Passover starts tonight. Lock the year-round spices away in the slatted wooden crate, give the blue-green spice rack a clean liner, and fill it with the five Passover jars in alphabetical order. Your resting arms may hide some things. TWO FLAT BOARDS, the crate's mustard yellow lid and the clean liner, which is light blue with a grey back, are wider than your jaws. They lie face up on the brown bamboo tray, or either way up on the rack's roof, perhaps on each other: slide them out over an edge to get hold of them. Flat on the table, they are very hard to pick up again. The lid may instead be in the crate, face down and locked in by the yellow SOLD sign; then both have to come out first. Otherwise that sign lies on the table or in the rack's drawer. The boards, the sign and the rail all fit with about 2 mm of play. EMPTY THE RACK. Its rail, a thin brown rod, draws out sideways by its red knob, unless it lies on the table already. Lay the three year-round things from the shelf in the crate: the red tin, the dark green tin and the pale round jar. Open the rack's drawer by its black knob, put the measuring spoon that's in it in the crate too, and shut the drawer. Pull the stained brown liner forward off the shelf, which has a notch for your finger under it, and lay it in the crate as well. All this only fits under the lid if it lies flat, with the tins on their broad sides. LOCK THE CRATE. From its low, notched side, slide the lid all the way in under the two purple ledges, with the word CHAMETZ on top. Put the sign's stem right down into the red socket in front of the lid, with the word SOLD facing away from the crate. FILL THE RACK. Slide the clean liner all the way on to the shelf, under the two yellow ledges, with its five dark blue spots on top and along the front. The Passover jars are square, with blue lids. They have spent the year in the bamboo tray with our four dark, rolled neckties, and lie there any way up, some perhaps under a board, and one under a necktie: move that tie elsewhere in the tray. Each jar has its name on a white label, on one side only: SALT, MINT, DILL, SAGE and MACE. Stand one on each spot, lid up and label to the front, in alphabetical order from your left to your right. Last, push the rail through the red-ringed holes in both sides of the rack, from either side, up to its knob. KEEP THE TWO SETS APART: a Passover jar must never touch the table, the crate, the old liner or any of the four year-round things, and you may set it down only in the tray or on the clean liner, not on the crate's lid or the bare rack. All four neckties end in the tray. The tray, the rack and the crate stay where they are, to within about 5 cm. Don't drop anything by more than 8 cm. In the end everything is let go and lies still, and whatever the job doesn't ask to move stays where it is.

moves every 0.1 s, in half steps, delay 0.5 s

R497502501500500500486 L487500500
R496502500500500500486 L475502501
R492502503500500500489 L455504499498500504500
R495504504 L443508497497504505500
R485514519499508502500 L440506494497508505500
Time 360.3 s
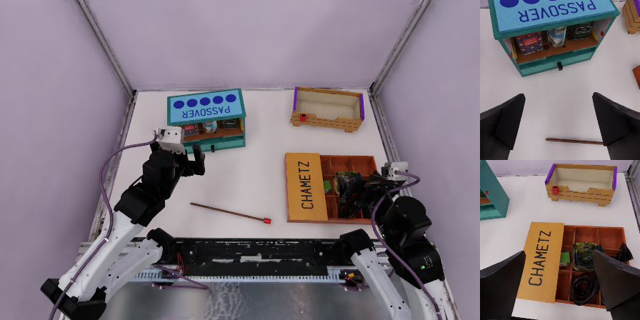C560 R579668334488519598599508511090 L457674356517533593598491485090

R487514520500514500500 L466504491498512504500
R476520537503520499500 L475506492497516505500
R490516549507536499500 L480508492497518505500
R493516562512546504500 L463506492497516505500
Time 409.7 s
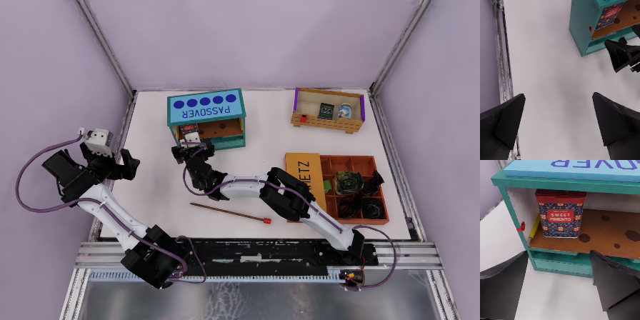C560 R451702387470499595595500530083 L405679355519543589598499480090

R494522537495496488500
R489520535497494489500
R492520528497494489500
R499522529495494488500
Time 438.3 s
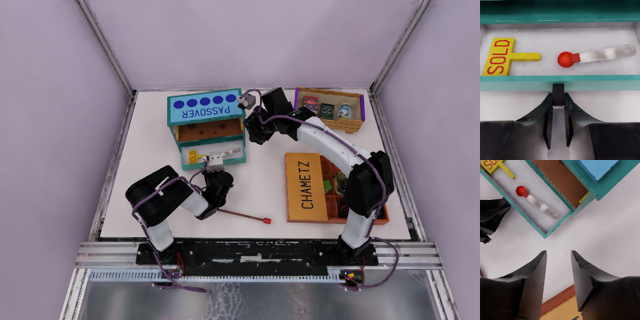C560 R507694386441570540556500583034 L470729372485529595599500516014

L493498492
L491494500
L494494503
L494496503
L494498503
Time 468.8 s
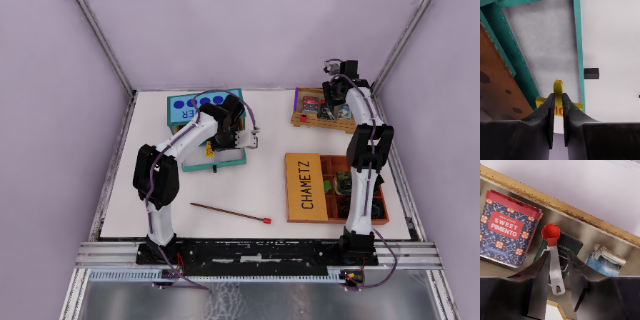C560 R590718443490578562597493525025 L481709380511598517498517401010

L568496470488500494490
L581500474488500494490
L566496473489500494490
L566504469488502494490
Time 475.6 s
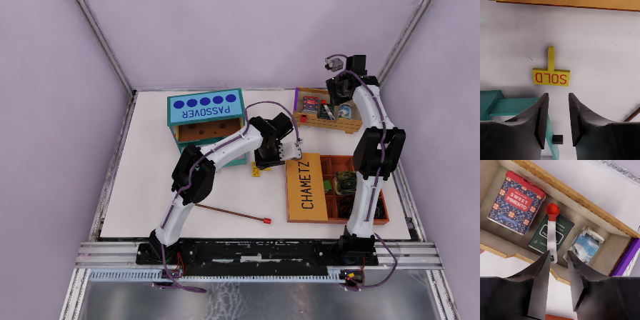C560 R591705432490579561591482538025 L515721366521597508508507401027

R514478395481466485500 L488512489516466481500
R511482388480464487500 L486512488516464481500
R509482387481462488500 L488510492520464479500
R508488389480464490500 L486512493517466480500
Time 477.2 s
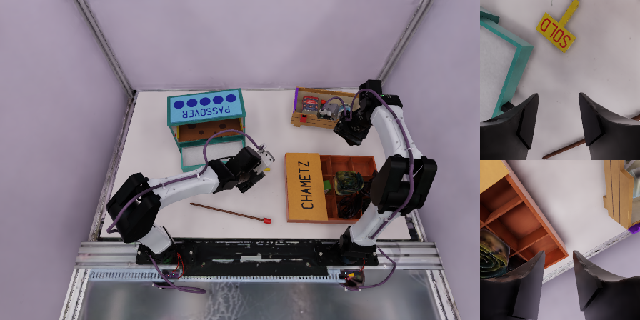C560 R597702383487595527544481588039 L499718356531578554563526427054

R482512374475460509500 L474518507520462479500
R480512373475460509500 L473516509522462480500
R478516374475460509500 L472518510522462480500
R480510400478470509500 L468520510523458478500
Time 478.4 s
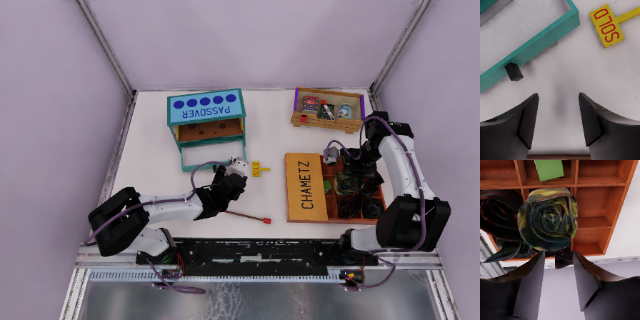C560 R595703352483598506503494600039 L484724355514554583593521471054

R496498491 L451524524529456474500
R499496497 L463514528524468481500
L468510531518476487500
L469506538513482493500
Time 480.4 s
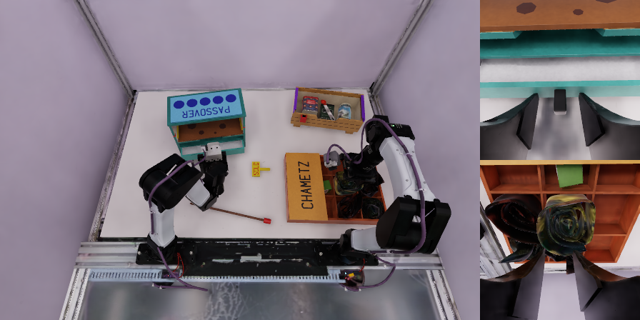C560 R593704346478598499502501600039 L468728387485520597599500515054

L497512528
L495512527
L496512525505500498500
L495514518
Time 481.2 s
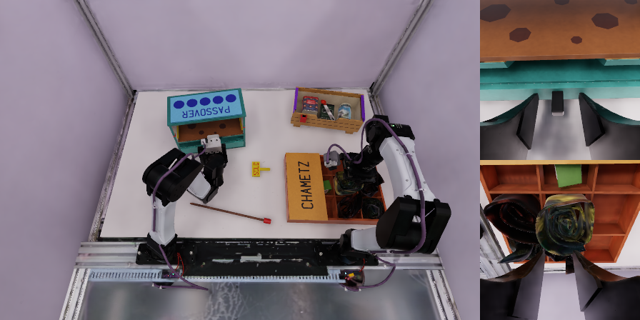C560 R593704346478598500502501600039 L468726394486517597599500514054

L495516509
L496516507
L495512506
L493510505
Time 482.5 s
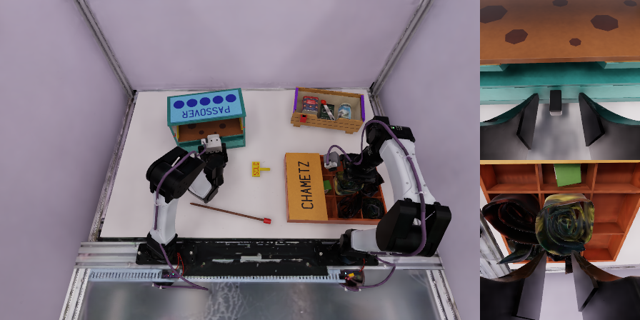C560 R593705345480598504502496600035 L468727395486516598599500514053

R507528499525500495500 L484456462472494506500
R504532505521500495500 L487452469471496508500
R504526509513500496500 L488472471476496508500
R502524514511498497500 L486472475473498509500
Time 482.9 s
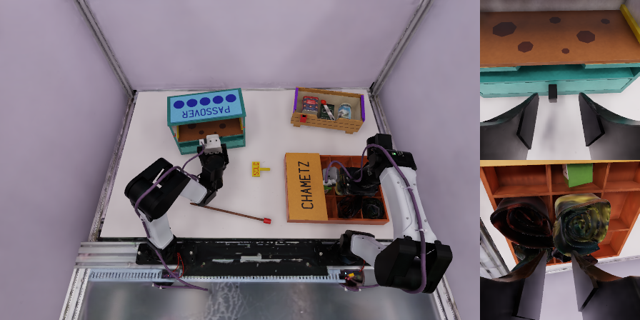C560 R593707337483597520502480598035 L469712387489516598599495512053

R500524522505498498500 L486472479471498508500
R498534521 L488452485472498506500
R500528518 L489456486478500502500
R498526517 L484460496478500502500
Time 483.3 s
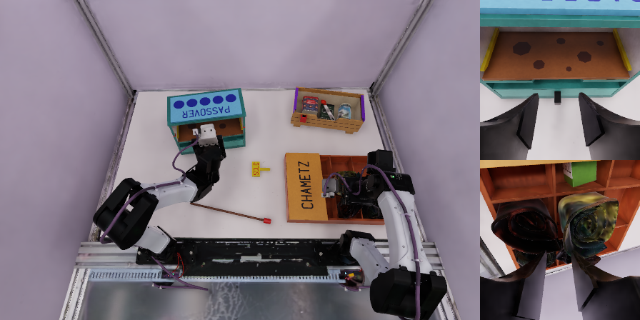C560 R593711335485594530502470595035 L468699385488522597599495514053

R498526517 L481470506473500504500
R497530519 L483458520471500503500
R497526514 L489468517477500501500
R499520511 L492490528472500501500
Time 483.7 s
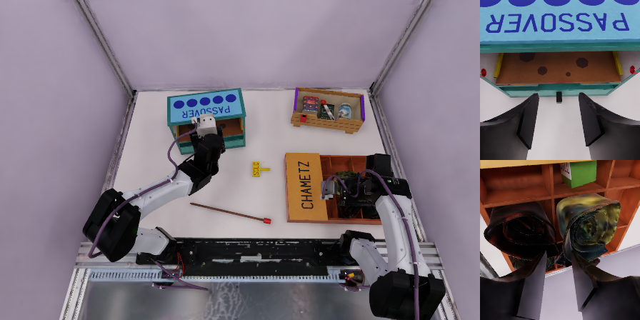C560 R593714337486594532502468595035 L469688385488528595599497514053

R497518505 L492512537469502504500
R497518501 L491504556467502503500
R497516501 L494506542474502502500
R497516501 L495508545475502501500
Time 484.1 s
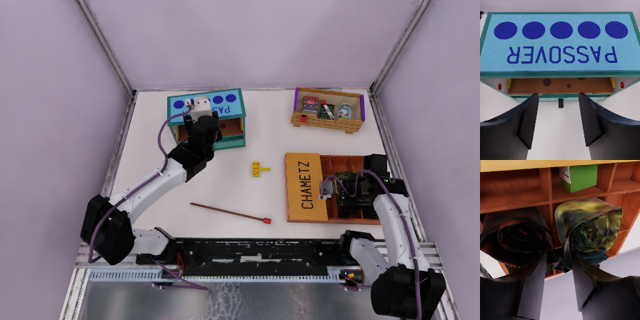C560 R593716339487593533501466594035 L466675389487532594599496515053

R498514499 L497514550475504501500
R496512498 L495510570475502501500
R496510498 L495518554478502502500
R497508496497500501465 L496524552477502501500
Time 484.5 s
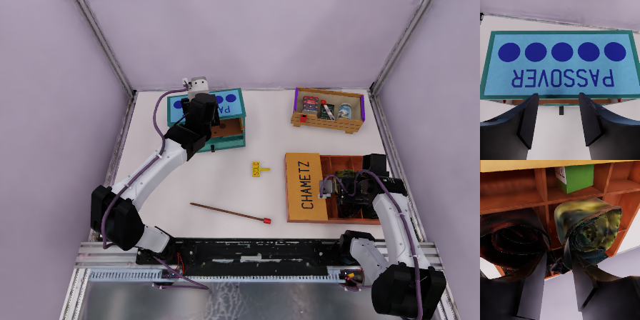C560 R593717340487593534501466594035 L465671398487541590599497516053

R498508495497500501465 L497526553476504503500
R497508492495500502478 L496520568478504502500
L491534565478502502500
R499488502 L490548545476502503500
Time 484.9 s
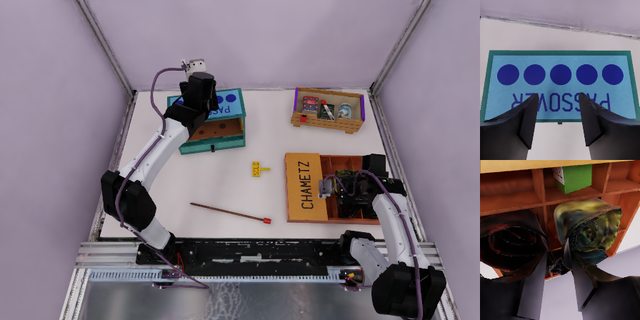C560 R593717340487593535501465594035 L464668409487546588599496516053

R499488502 L492552532476504503500
R499490502 L496544521480504503500
R498490504 L496540516483502502500
R500490504 L496536512486502502500
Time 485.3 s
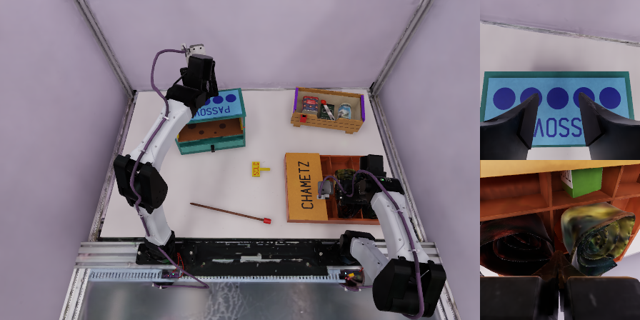C560 R593720339487594531502469595000 L464667421488550586599496516053

R500492504 L496534512487502503500
R500492504 L494534511487502503500
R498496504 L494534512487500503500
L495532513488500501500
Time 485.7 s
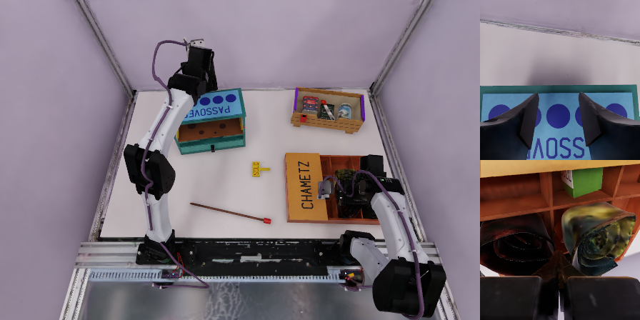C560 R593720339487594532502468595000 L463671426489556582599497515053

L496532512488500501500
L496530503490500502500
L496528498490500502500
L497524496492500503500
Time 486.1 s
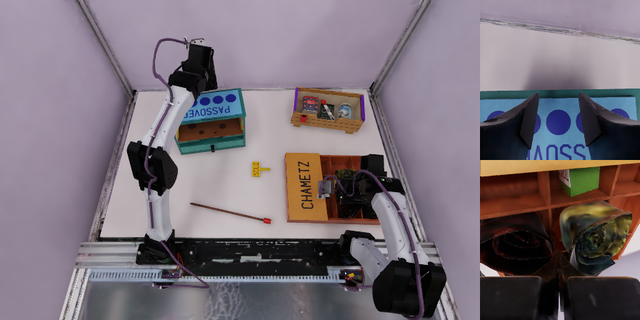C560 R593719339487594532502468595000 L462672429489558581599497515053

L497524496492500503500
L497524496492500503500
L497524496492500503500
L497522496492500503500
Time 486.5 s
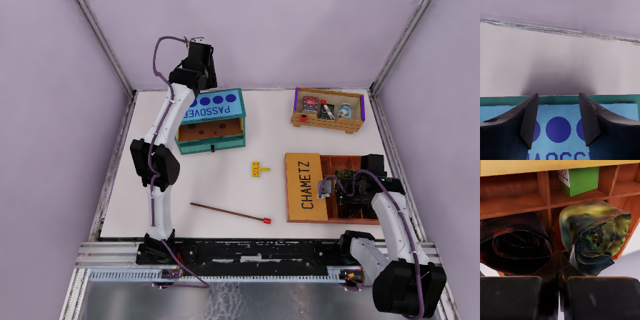C560 R593719339487594532502468595000 L462673431490558580599497515053

L499520497495500502500
L498512499
hold
hold
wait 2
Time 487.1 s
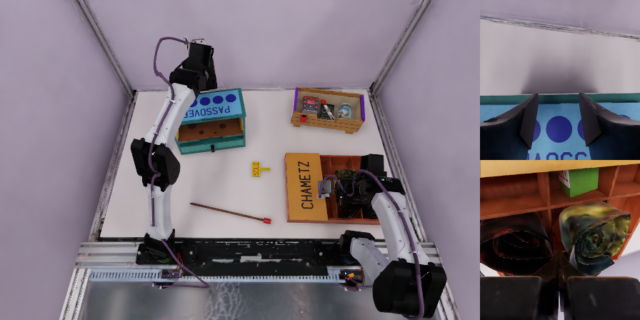C560 R593719339487594532502468595000 L462676430489561578599499515053

hold
R502482496497500501500
R502464492493500501500
R503450490487500500540 L502496501
R501452485479500501540 L502492501
R499478484472500501533 L502492501
R501496485472500501500 L502492501
R501508489473500500500 L502492501
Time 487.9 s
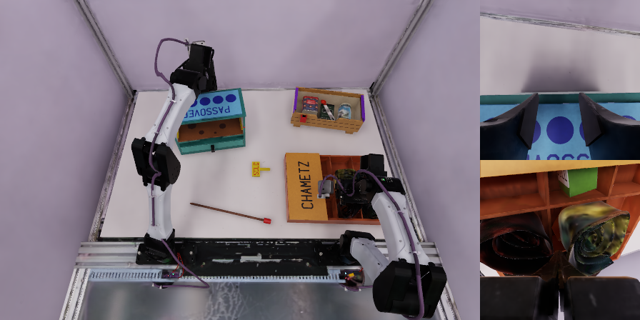C560 R593716340486593533502467594000 L462677430489562578599499515053

R501508494476500499500 L500494500
R503504499479500498500 L501494498
R505504496483502498500 L501494498
R507506490488502498500 L501496498
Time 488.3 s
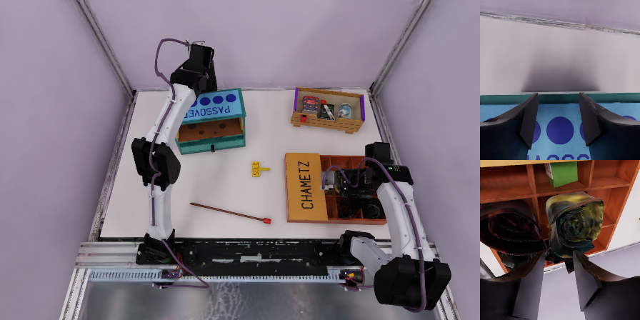C560 R593708342486595528502472596039 L462677430489562578599499515053

R506506485490502497500 L501496498
R506506483491502495500 L501496498
R506506485493500496500 L501496498
R506506488493500496500 L501496498
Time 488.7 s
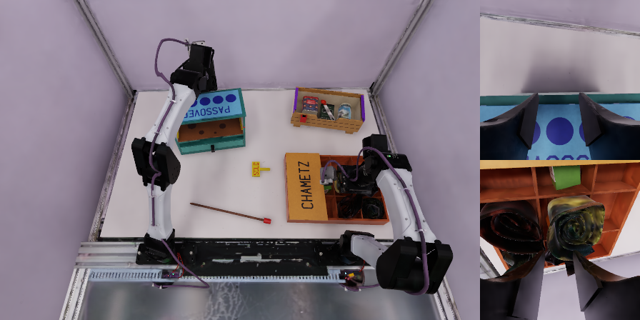C560 R592708344485597521501479598039 L462677430489561578599499515053

R508506488493500496500 L501496498
R506504492495500497500 L501496498
R505504494 L501496498
R504502497 L501496498
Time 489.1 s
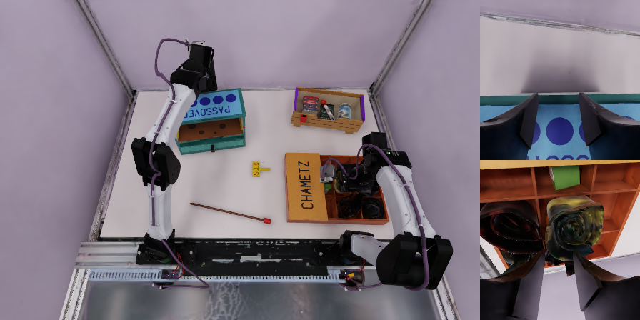C560 R592708343484597519502481598039 L462677430489561578599499515053

L501496498
L501496498
L501496498
L501496498
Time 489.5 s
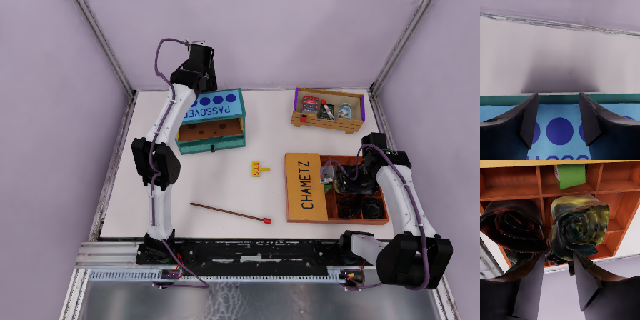C560 R593709342485597517502483599039 L462677430489561578599499515053

hold
hold
L498496499
hold
hold
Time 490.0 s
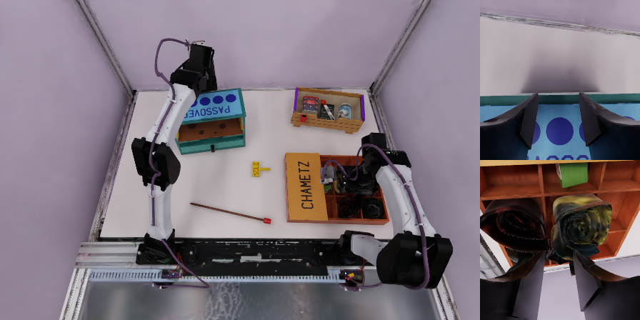C560 R593709342486598516502484599039 L462677430489561578599499515053

hold
hold
hold
R498506499
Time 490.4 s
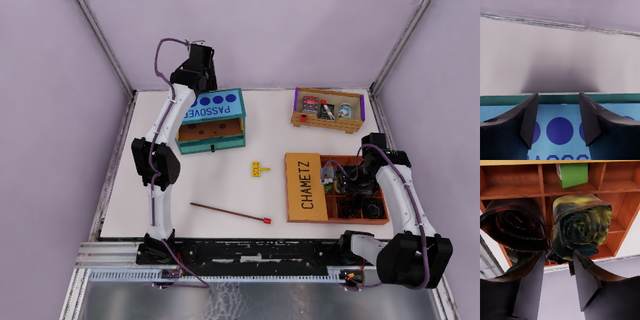C560 R593709342486598516501484599039 L462677430489561578599499515053

R498512499
R497518496
R498520495
R498524495
R499524497
R498526499
R500522500
R499520502
R500520504
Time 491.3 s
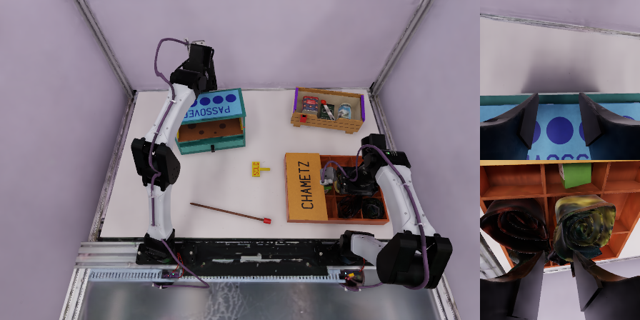C560 R593710341486598515501485599039 L462676430489561578599499515053

R500524504
R498522504
R499522506
R499524506
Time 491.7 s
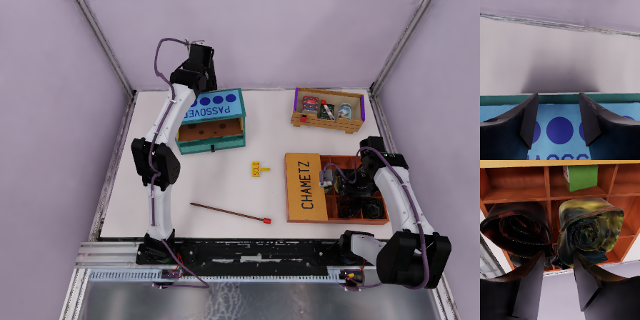C560 R593713340486598514501486599039 L462676430489561578599499515053

R499526506
R498524504
R498520504
R497516501
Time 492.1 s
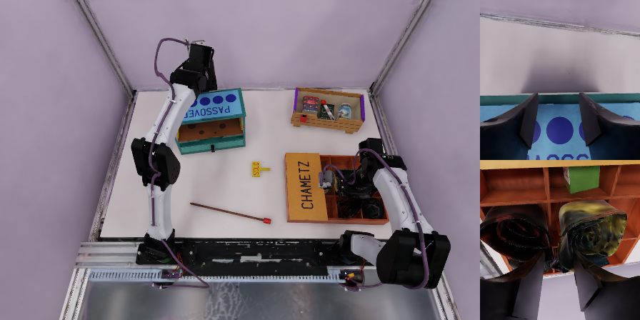C560 R593715341486598515501485599039 L462676430489561578599499515053

R498516499
R497516496
R497516496
R497514496
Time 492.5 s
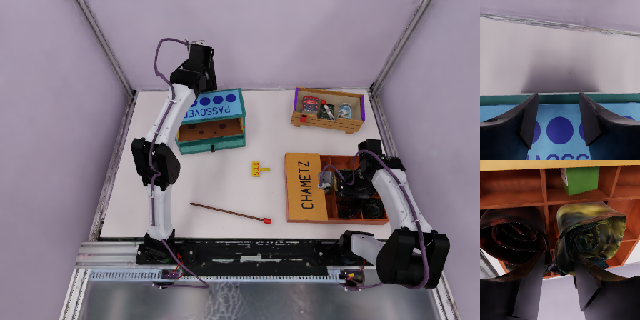C560 R593717342486598516501484599039 L462677430489561578599499515053

R500500500500500500500
hold
hold
R498496499
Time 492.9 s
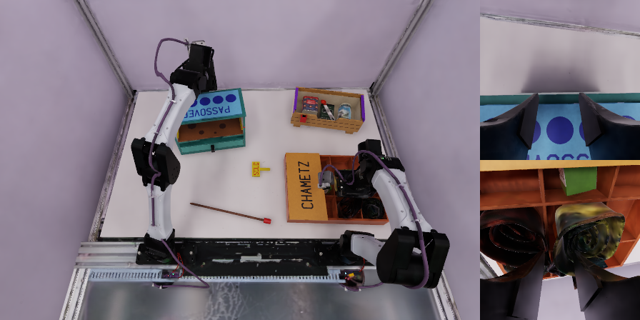C560 R593717342486598517501483599039 L462677430489561578599499515053

R499494497
R499492497
R499490497
R499490497
R499490497
R499488497
R500488500500500500460
R500488500500500500460
R500490496500500500473
R497498485495500502500
R497498485495500502500
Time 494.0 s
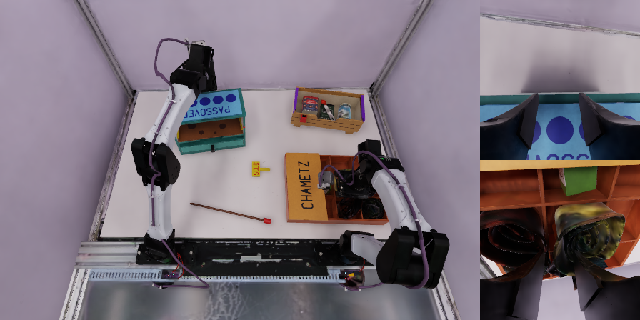C560 R593717342486598517501483599039 L462677430489561578599499515053

R497498485
R497498487
R498498490
R498498495
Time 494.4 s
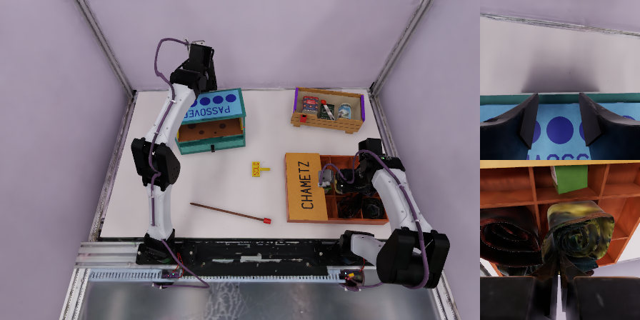C560 R593716344487597520501480598003 L462677430489561578599499515053

hold
hold
R499496502
R500498504
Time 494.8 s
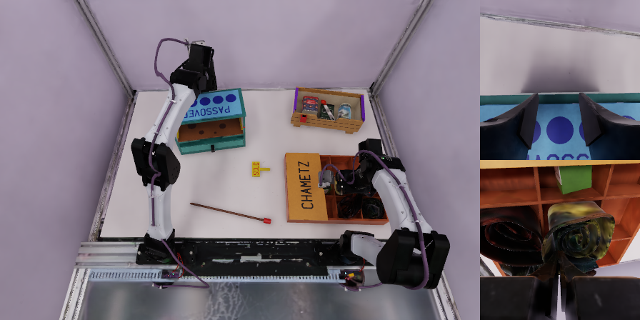C560 R593716342486597518501482598002 L462677430489561578599499515053

R500498504
R499498506
R499498506
R499498506
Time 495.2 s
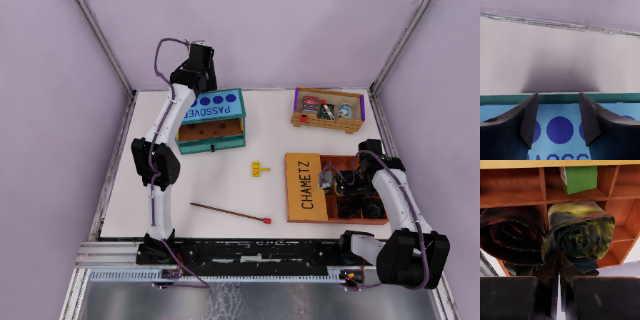C560 R593716342486598516501483599002 L462677430489561578599499515053

R499498506
R500498504
R500498504
R500498504
R500498504
R500498504
R500498504
R500498504
R500498504
R500498504
R500498504
hold
R499486502
R501474503
R502462501
R502458496
R502474492
R501488489
R502498488494502499498
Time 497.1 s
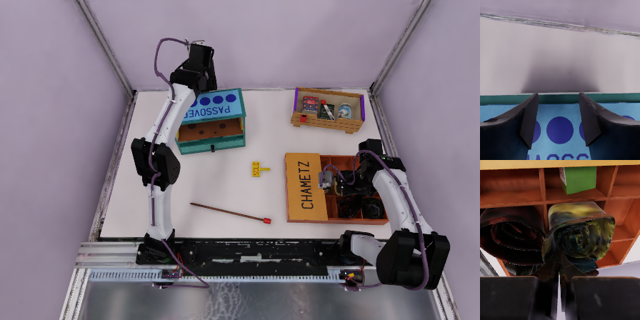C560 R593715342485597518501482598002 L462676430489561578599499515053

R503500490
R503500495
R502500496
hold
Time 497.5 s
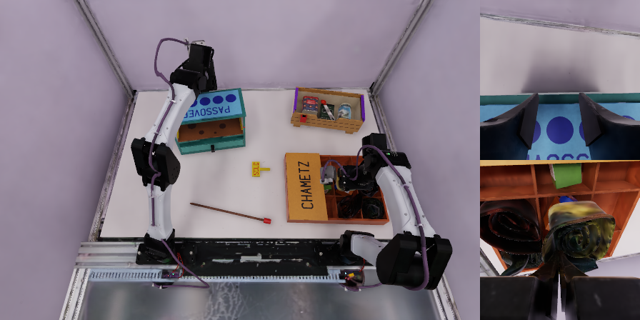C560 R593709343485597519501481598002 L462676430489561578599499515053

hold
hold
hold
R504500527
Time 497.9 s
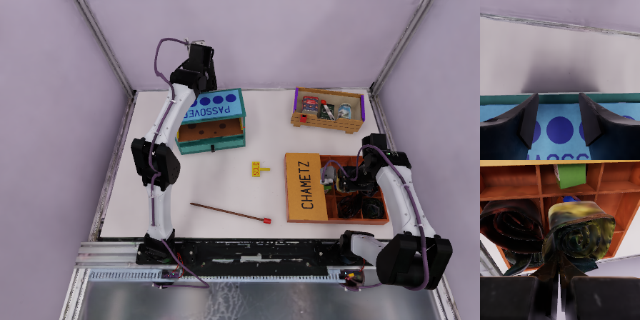C560 R593709342485597518501482598002 L462676430489561578599499515053

R505498552
R506498575
R505500581
R504500565506498497498
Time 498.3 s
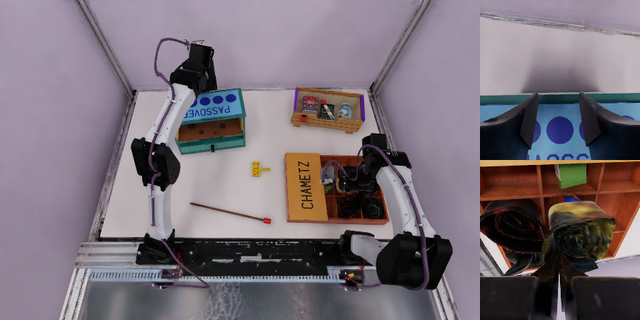C560 R593709342485597517501483598002 L462676430489561578599499515053

R504500558508498497498
R500500552506498497498
R500500552506498497498
R501502550506498497498
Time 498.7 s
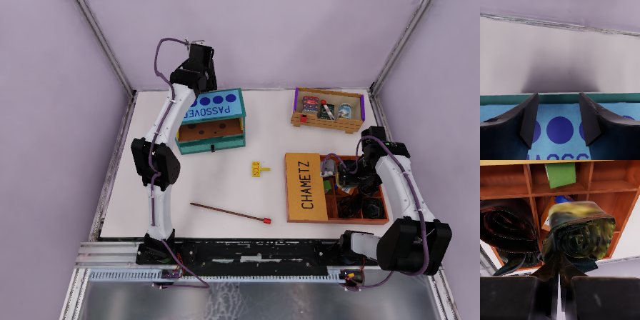C560 R593709349485598514503486599002 L462676430489561578599499515053

R500504538506498497498
R502508530506498497498
R502512526505498496498
R502516522
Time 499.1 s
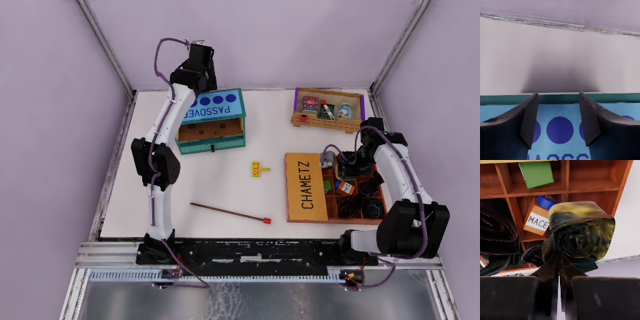C560 R594709356485598515503485599002 L462676430489561578599499515053

R502520522
R502522519
R501520516
R499518511
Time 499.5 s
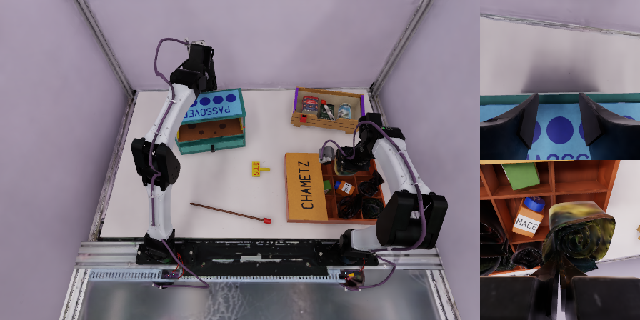C560 R594709359485598516503485599002 L462676430489561578599499515053

R499516506
R499516502
R499516502
R499516502
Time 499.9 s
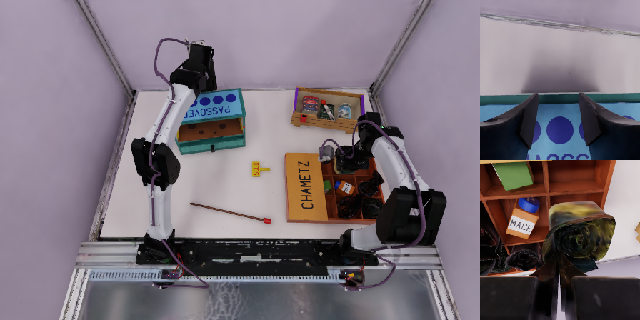C560 R594711361485597517503483599002 L462676430489561578599499515053

R499516502
R500512500
R500506500
hold
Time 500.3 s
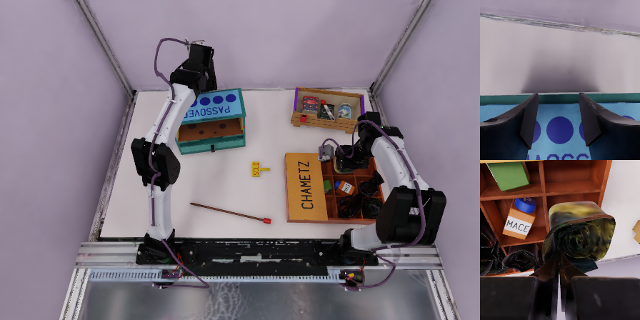C560 R594711362486597518503483598002 L462676430489561578599499515053

hold
R499506497
R499512497
R499516497
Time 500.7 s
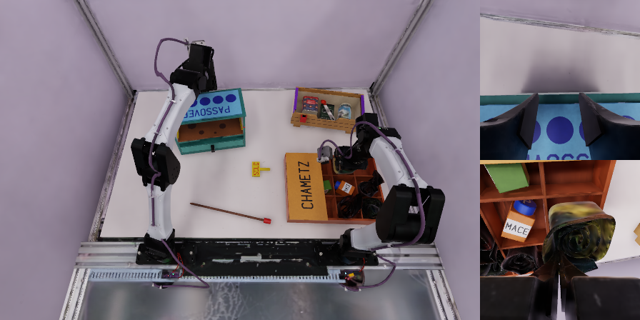C560 R594713362486598517502483599002 L462676430489561578599499515053

R500516500
R501516503
R500516504
R500518504
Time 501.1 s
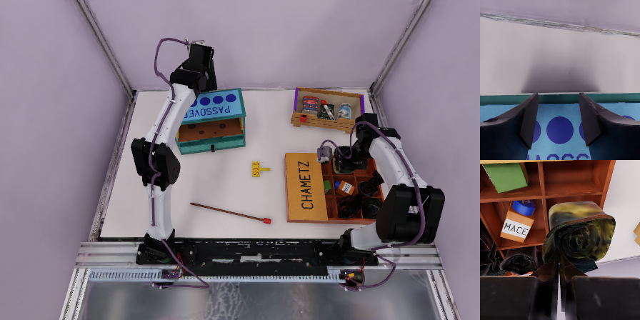C560 R594713362487598517502483599002 L462676430489561578599499515053

R499518502
R500520500501500503498
R498520499
R499522497
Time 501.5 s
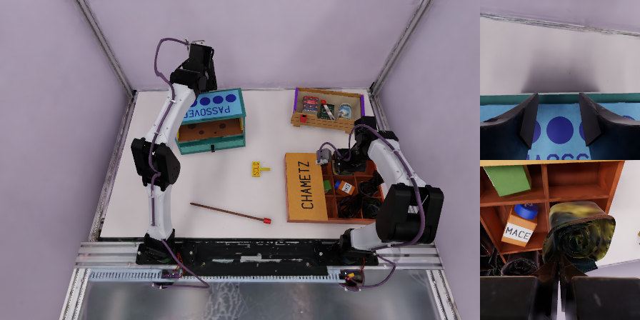C560 R594716362487598517502483599002 L462676430489561578599499515053

R496522498
R496522498
R496520498
R499520497
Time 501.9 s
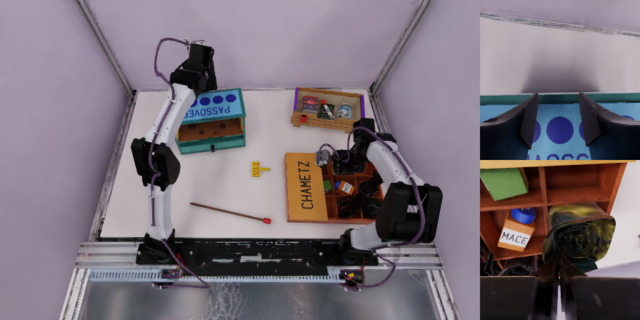C560 R594719362487597518502482598002 L462676430489561578599499515053

R499520497
R499514497
R496510498
R496504498
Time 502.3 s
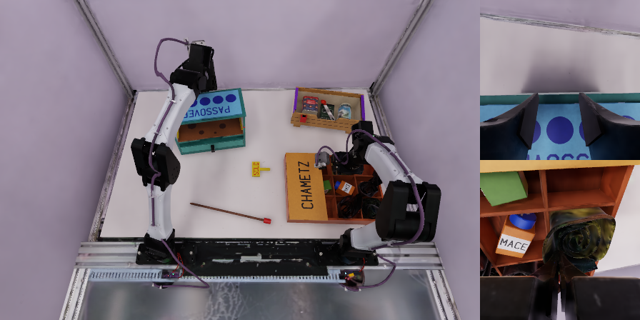C560 R594722362487597518502482598002 L462676430489561578599499515053

R496502498
R497502496
R497502496
R497502496
